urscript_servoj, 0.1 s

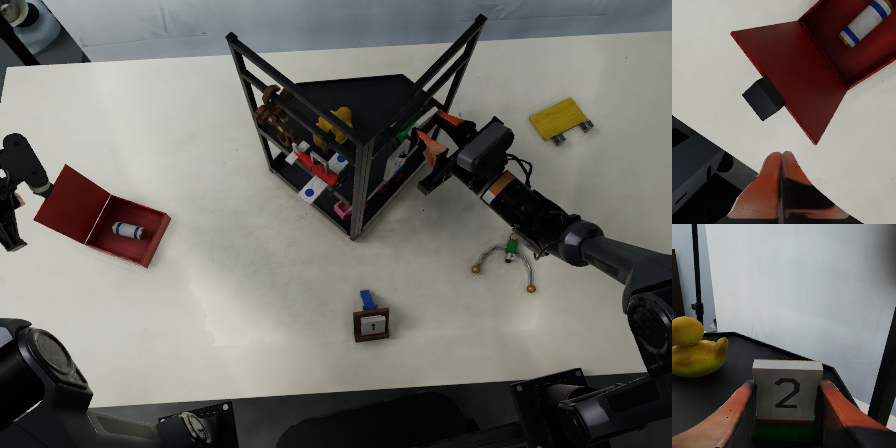R joints 5 106 -42 -30 -58 14, 436 -109 219, 80 60 -5, 60 -80 1, 39. L joints 30 106 -95 -2 64 97, 373 534 193, 26 14 -96, -85 -43 -30, 0. Camera 73 59 874, 31 -2 -95, -8 -100 -1
servoj([0.0954, 1.8520, -0.7342, -0.5308, -1.0088, 0.2493]) # right
rq_move(154) # right
servoj([0.5174, 1.8440, -1.6604, -0.0267, 1.1086, 1.6855]) # left
rq_move(255) # left

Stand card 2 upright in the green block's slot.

servoj([0.1002, 1.8930, -0.7836, -0.5075, -1.0578, 0.2476]) # right
rq_move(171) # right
servoj([0.5174, 1.8440, -1.6604, -0.0267, 1.1081, 1.6846]) # left
